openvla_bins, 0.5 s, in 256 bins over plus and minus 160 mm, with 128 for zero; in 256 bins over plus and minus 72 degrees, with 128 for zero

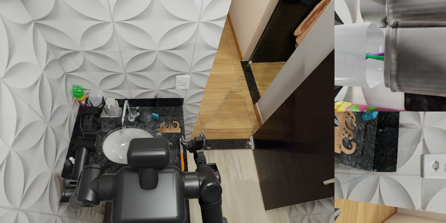R 145 135 1227, -18 -67 72, 98 -16 10, 107. L -438 -87 1236, 5 -91 41, -100 -5 1, 75. Camera 1223, 2 -52 -86

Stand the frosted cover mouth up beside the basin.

128 128 128 128 128 128 255 128 116 73 139 129 128 163
